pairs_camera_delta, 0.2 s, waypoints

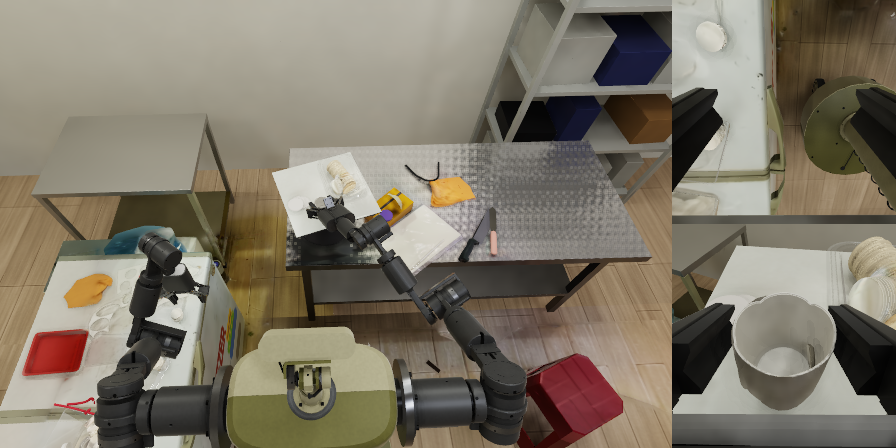R -56 -78 1464, -36 -37 86, 91 -35 23, 59. L -477 252 1344, 3 59 80, 100 -6 1, 78. Camera 1461, 0 -57 -82

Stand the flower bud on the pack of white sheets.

R: grip=-1
